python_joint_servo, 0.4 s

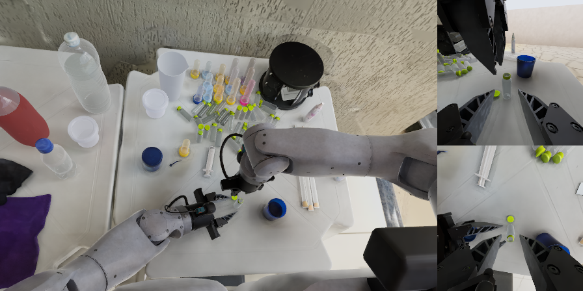R joints -29 -68 -10 -95 150 22 -73, 280 -4 81, -10 -2 -100, 19 -98 0, 31. L joints 87 -46 -29 -80 -23 -26 -20, 255 19 32, 32 -88 -34, -94 -34 1, 42. Camera 58 197 880, 41 -16 -90, -5 -99 15
right.servo_j([-0.500, -1.182, -0.183, -1.655, 2.610, 0.392, -1.275])
right.gripper.move(0.031)
left.servo_j([1.512, -0.802, -0.499, -1.400, -0.400, -0.446, -0.355])
left.gripper.move(0.042)

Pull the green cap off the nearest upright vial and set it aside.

right.servo_j([-0.509, -1.273, -0.242, -1.451, 2.615, 0.482, -1.179])
right.gripper.move(0.032)
left.servo_j([1.560, -0.672, -0.518, -1.475, -0.443, -0.502, -0.367])
